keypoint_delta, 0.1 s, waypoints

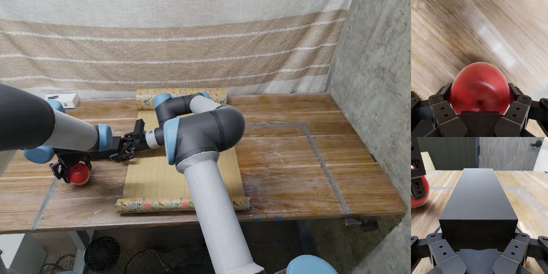R -369 791 807, -94 33 -4, -4 0 100, 74. L -463 770 663, 0 100 -1, -65 -1 -76, 73. Camera 817, 0 67 75, 100 0 0

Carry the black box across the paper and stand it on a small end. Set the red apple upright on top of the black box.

R526439495509522524511522478 L503447502515500519486498485
